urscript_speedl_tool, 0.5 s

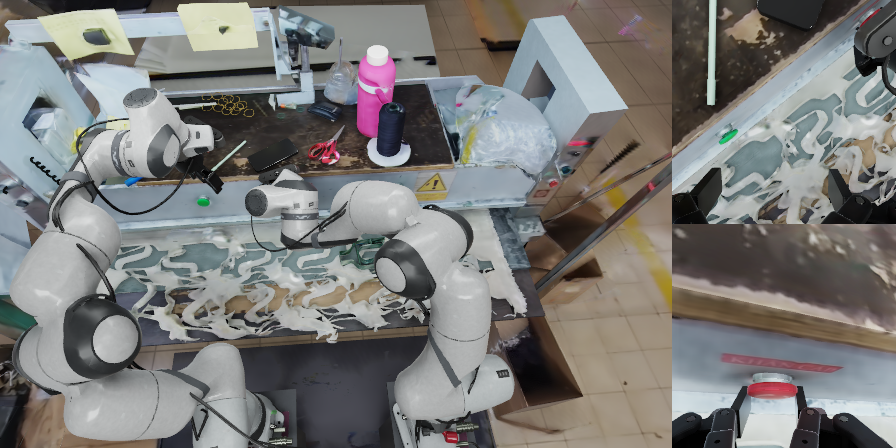R -124 1041 765, 24 76 60, 94 -34 6, 40. L -373 860 681, 8 99 14, 82 1 -57, 88. Camera 1296, -1 84 54, 100 1 0

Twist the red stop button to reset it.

speedl(in_tool([-0.004, -0.002, -0.005, 0.31, 0.00, 0.22]), a=5) # right
rq_move(255) # right
speedl(in_tool([-0.105, -0.002, -0.027, 0.01, 0.00, 0.01]), a=5) # left
rq_move(1) # left
